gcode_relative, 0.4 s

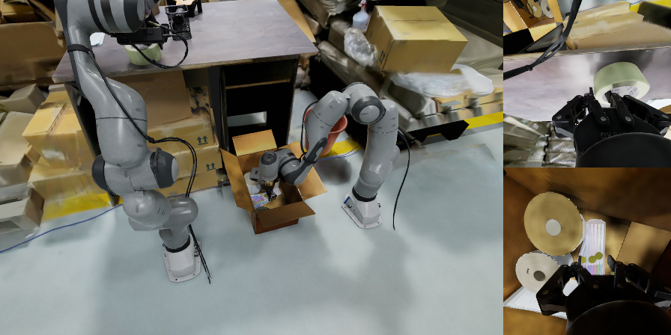R 155 -4 54, 11 -6 -99, -97 -24 -9, 61. L 372 363 801, 52 -9 -85, 17 99 0, 32. Camera -572 286 1195, 62 -18 -76, -27 -96 0

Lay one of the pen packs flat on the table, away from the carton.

T1 G91 G1 X-0.3 Y-0.4 Z-11.9 A-0.3 B-0.2 C0.0 S52.7
T2 G91 G1 X-26.1 Y4.4 Z38.7 A-0.6 B-3.9 C0.2 S32.2
